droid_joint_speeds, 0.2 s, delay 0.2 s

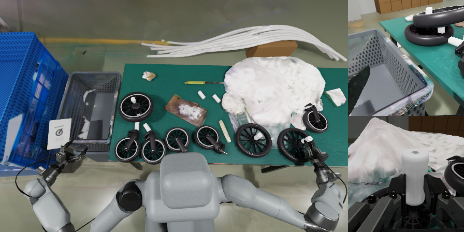R joints 18 -25 -97 59 117 34 -66, 255 -794 129, 99 0 -12, 0 -100 0, 22. L joints 122 -42 -98 -85 -58 3 74, 302 567 147, 83 -49 -27, -51 -86 0, 100. Camera -27 39 1182, 42 -3 -91, -5 -100 0

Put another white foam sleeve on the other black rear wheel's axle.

[0.43, -0.07, -0.12, -0.07, -0.35, -0.12, 0.06, 1.00, 0.00, 0.00, 0.00, 0.00, 0.00, 0.00, 0.00, 0.00]
